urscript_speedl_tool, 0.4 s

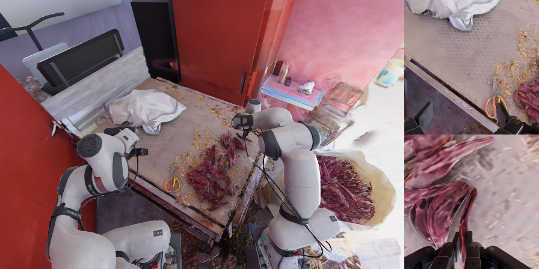R 309 1037 808, 0 100 0, 43 0 90, 13. L -325 691 446, -4 87 49, 100 0 7, 89. Camera 1093, -1 78 63, 100 1 0

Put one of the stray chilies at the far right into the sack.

speedl(in_tool([-0.066, -0.023, -0.060, 0.00, 0.00, 0.00]), a=5) # right
rq_move(217) # right
speedl(in_tool([0.000, 0.000, 0.000, 0.00, 0.00, 0.00]), a=5) # left
rq_move(0) # left
